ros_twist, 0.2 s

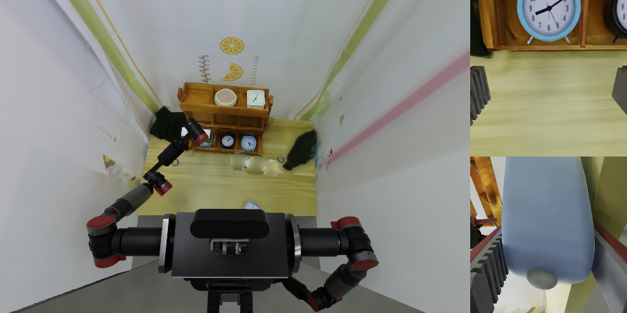R 95 -115 23, 95 30 -9, -9 -2 -100, 41. L 474 160 184, 16 -2 -99, -9 -100 0, 70. Camera 28 -3 1267, 32 -1 -95, 0 -100 1

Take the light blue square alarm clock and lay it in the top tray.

right_twist: {linear: {x: 0.012, y: -0.002, z: 0.092}, angular: {x: 0.00, y: 0.00, z: 0.00}}
right_gripper: {position: 0.022}
left_twist: {linear: {x: 0.000, y: 0.000, z: 0.000}, angular: {x: 0.00, y: 0.00, z: 0.00}}
left_gripper: {position: 0.070}
